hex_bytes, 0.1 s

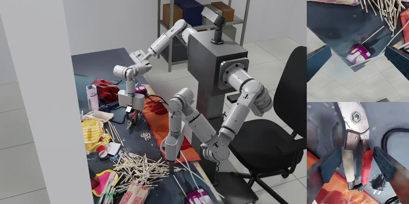R -130 1253 1650, 1 100 0, -93 1 38, 53. L 95 1062 1069, 3 100 0, 32 -1 95, 94. Camera 1292, 0 56 83, 100 0 0

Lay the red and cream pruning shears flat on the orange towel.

8008008008008008007A5800800800800800800000
